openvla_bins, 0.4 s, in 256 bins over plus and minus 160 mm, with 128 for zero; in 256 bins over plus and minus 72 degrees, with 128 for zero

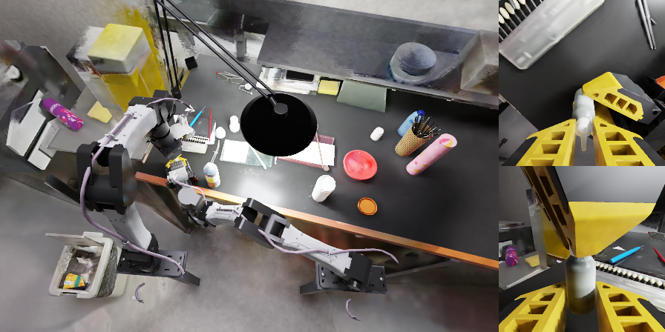R -263 -17 969, -35 -88 32, 94 -32 14, 21. L -265 -43 928, 1 46 89, 72 61 -33, 13. Camera 908, 0 -46 -89

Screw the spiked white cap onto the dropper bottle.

128 128 128 128 128 128 12 129 127 127 129 124 116 0
